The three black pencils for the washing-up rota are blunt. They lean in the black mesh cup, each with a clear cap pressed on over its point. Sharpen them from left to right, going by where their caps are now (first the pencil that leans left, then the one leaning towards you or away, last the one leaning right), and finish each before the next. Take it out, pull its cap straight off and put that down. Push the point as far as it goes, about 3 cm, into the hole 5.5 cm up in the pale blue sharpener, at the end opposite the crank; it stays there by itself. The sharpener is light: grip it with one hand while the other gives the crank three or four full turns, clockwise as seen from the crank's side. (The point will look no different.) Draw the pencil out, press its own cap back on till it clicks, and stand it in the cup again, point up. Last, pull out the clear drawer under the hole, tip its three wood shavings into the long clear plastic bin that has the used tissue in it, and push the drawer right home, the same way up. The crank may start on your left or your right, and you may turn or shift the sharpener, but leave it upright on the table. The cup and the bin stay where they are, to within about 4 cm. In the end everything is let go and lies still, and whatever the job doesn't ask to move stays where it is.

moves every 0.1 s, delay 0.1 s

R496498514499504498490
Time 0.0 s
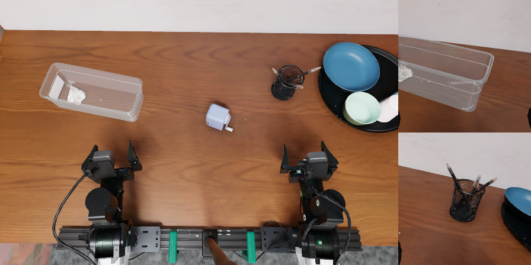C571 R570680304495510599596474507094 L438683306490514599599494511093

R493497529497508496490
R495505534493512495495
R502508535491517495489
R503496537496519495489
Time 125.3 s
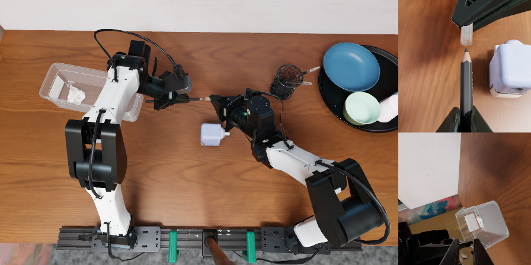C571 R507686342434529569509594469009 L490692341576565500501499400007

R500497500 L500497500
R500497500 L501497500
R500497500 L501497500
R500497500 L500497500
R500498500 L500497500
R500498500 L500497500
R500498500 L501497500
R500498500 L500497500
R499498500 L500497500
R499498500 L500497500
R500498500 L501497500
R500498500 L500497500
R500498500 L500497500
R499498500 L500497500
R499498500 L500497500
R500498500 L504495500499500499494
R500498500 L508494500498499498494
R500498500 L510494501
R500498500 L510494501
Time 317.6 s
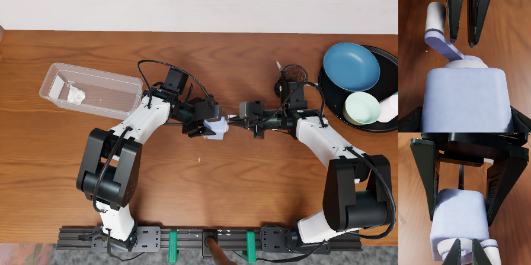C571 R520689326409540510502479598007 L512702325576564493491500400057

R507497524501502502500 L498502502
R507500520 L498501502
R507505514498502502500 L498501502
R506506510497502501500 L498501502
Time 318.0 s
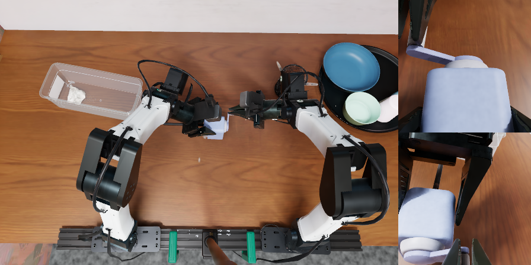C571 R521690333409539511503479598007 L511702325576564494492500400057

R506508508496502501500 L498501501
R506506507497502501500 L498501501
R506505506497502501500 L498501501
R506505506498502501500 L499501501
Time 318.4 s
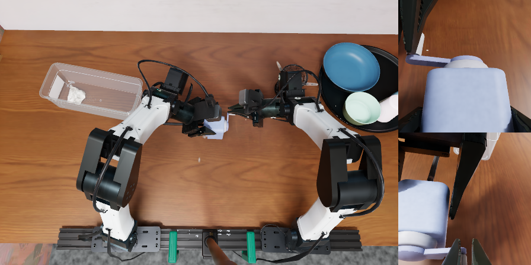C571 R520693334409540510503482598007 L511702325576565494492500400057

R507505507497502501500
R507505507497502501500
R507502506
R506500503
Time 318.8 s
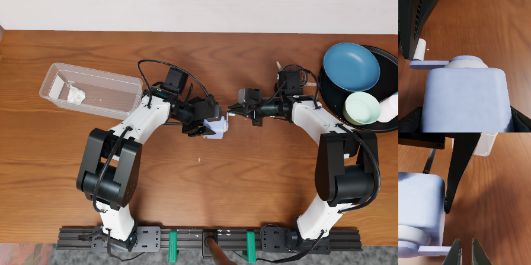C571 R521696336409540509503484599007 L511702325576565494492500400057

R506499502
R506498502
R506498502
R506498502
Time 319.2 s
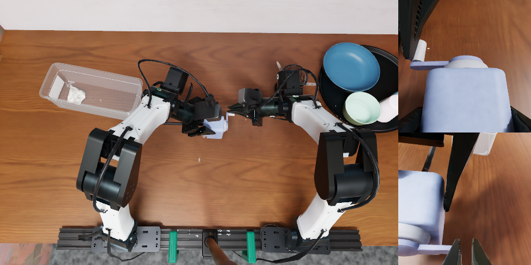C571 R521696336409540509503484599007 L511702325575566494492500400057

R506498502
R506498502
R505498501
R502499500
hold
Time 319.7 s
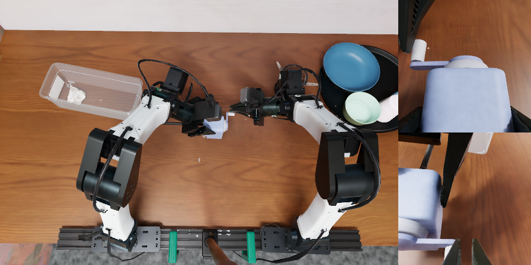C571 R522696337409540510504484599007 L511702325575566494492500400057

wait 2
R499514499496500501500
R499529499493500501500
R498534499492500500500
R497534488490500499500
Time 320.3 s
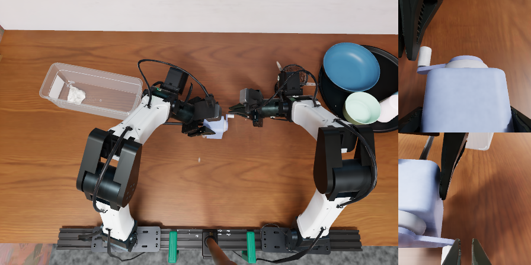C571 R522703337409540508504491599007 L511702325575566494492500400057

R495531479489499499500
R494530474489498499500
R494526464489498499500
R493517457490497499500
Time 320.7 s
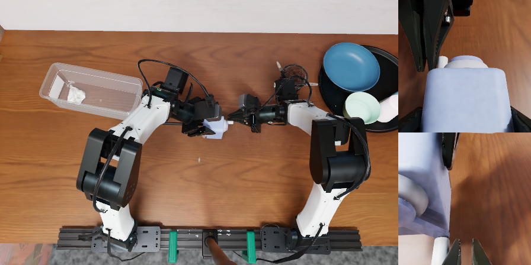C571 R522710332409541504505500600007 L511702325575566494492500400057

R492512452491496499500
R492506454493496499500
R493492459498496499500
R494482463502497500500
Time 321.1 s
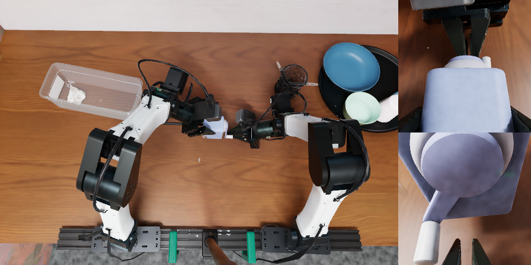C571 R521715319409542498502511599007 L511702325575566494492500400057

R494466469509497500500
R495457473513497501500
R495454483516498501500
R496457489516498501500
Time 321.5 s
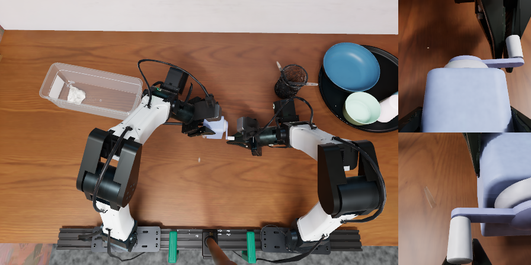C571 R520702314409541502501498600007 L511702325575566494492500400057

R499469503512499501500
R501478516509501501500
R501485521507501501500
R502483529508501501500
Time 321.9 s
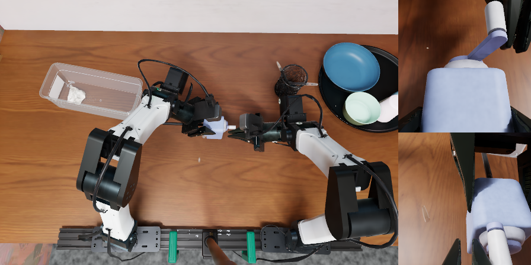C571 R520693317408539507501486599007 L511702325575566494492500400057

R503485533508502500500
R503488527507501500500
R503495524505501500500
R503501523
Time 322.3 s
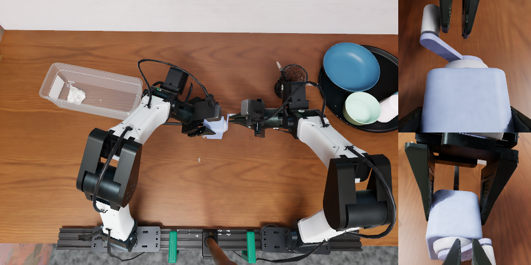C571 R521689327408538511503480598007 L511702325575566494492500400057

R502503519
R502506513500501500500
R501508509
R501510507499500499500
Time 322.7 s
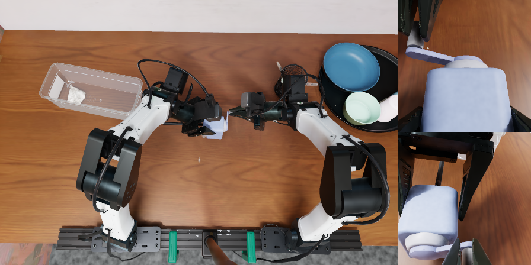C571 R521692332408538511504481598007 L511702325575566494492500400057

R501509507
R501507506499500499500
R501507505
R502508505
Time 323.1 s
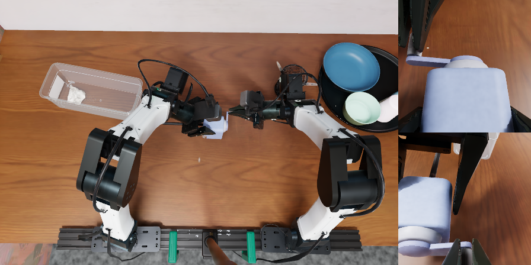C571 R521694334408539510504484599007 L511702325575566494492500400057

R502508505499500499500
R502505504
R501502503
hold
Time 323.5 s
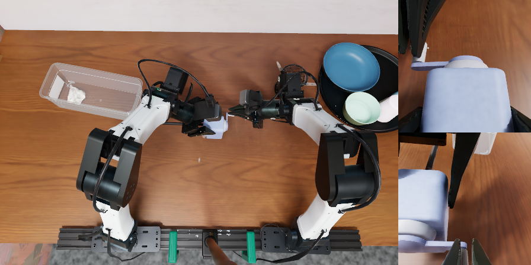C571 R521696335408539510505486599007 L511702325575566494492500400057

hold
hold
hold
R501516503498500499500
R501531505493500499500
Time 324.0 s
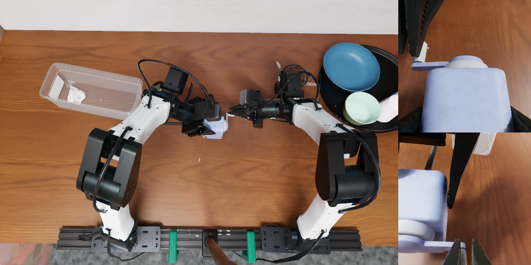C571 R521697335408539509504486599007 L511702325575566494492500400057

R501532504493501499500
R499530492492500499500
R497526482491499499500
R496527476489498499500
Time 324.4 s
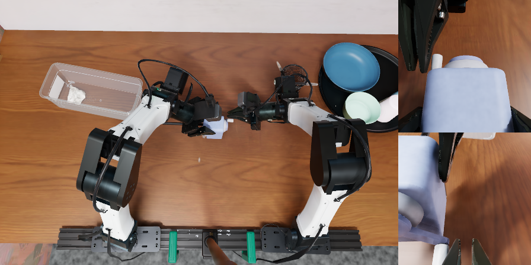C571 R521706336409540506504494600007 L511702325575566494492500400057

R495525464489498499500
R495518456490498499500
R494513452490497499500
R492506454492497499500
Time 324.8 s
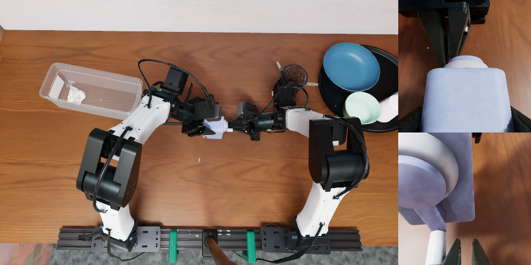C571 R522715325409542500504508600007 L511702325575566494492500400057

R492491460498497500500
R493481463502497500500
R494466470508497501500
R494456474513497501500
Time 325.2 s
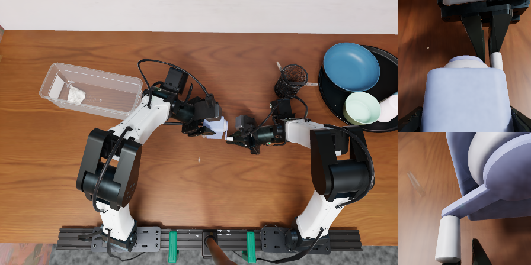C571 R521711315409542498502508600007 L511702325575566494492500400057

R495454482515498502500
R496456488515498502500
R498468503511500502500
R500477516508501501500
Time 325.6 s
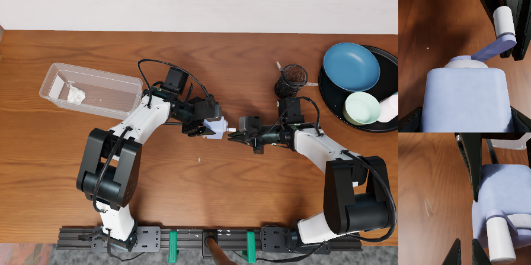C571 R520696314409540505501489599007 L511702325575566494492500400057

R501484520506501501500
R501482529507501501500
R503486531506502501500
R503489525505502501500
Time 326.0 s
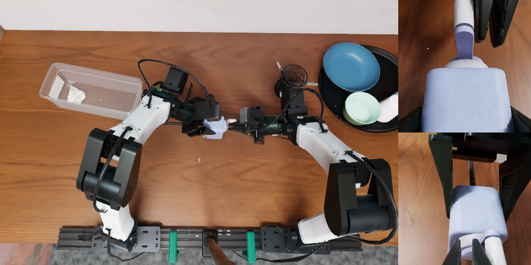C571 R520691323408539509502482598007 L511702325575566494492500400057

R502495523503501501500
R502499522
R502501519501501500500
R501505512499501500500
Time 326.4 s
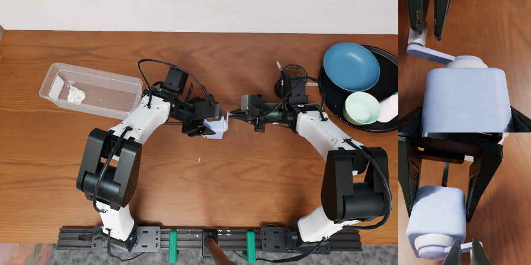C571 R521690331408538512504480598007 L511702325575566494492500400057

R500508507
R500511506497501500500
R501510506
R501507507498501500500
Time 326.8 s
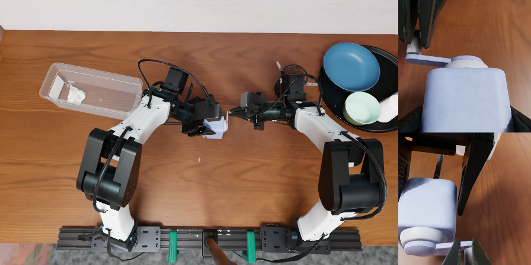C571 R521694333408539511504483598007 L511702325575566494492500400057

R501506507
R501506506
R501506505498500500500
R500504505
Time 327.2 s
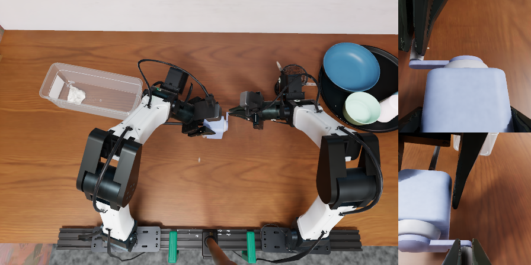C571 R521696334409539510504485599007 L511702325575566494492500400057

R500501504
hold
hold
hold
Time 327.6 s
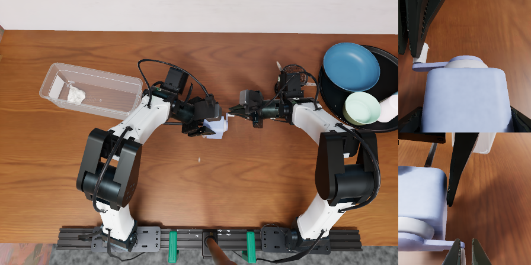C571 R521697335409539510504485599007 L511702325575566494492500400057

R500514502496501500500
R501529504492501500500
R501529504492501500500
R499528492491500500500
R496524483491499500500
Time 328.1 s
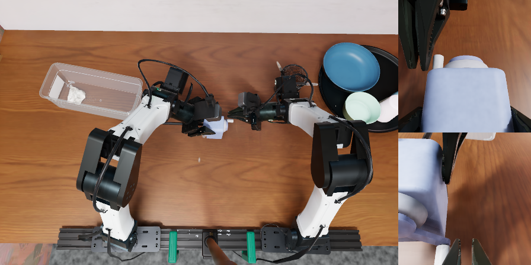C571 R522706335409541506504494600007 L511702325575566494492500400057

R495524479491498500500
R494522466489498499500
R494516457489498499500
R493512452490497499500
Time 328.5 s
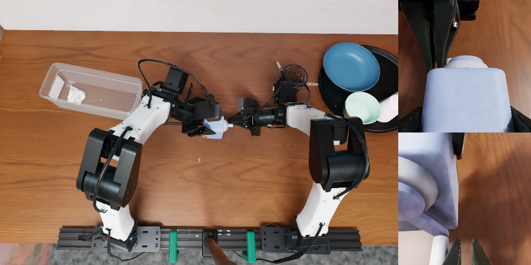C571 R522713329409542502504504600007 L511702325575566494492500400057

R492506453492496500500
R492492460498497500500
R493481464502497500500
R493465470508497501500
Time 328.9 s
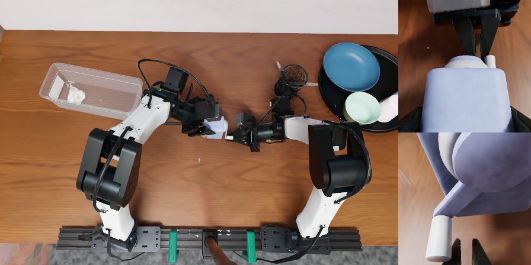C571 R521714317409542497502510599007 L511702325575566494492500400057

R494456474513497502500
R495454481515498502500
R496456487515498502500
R498467503511500502500
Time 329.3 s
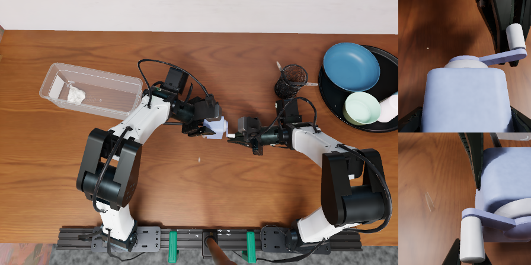C571 R521699314409541504501492600007 L511702325575566494492500400057

R500476516508501502500
R501484520506501501500
R501483528507501501500
R503485531506502501500
